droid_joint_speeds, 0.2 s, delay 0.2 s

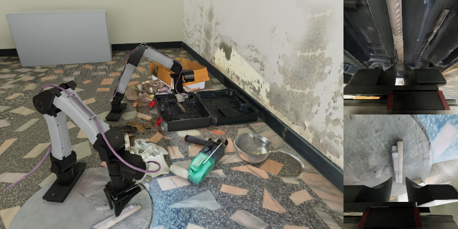R joints -20 95 58 -46 1 -65, 263 -441 58, 11 -6 -99, 70 -71 12, 40. L joints 12 117 89 -58 0 82, 383 426 65, 8 3 -100, -94 -34 -8, 16. Camera 523 -958 729, -12 87 -48, 99 13 0

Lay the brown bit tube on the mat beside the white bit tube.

[-0.05, -0.48, -0.08, -0.12, -0.69, -0.05, 0.54, 0.01, -0.44, -0.17, -0.02, 0.69, -0.12, 1.00]
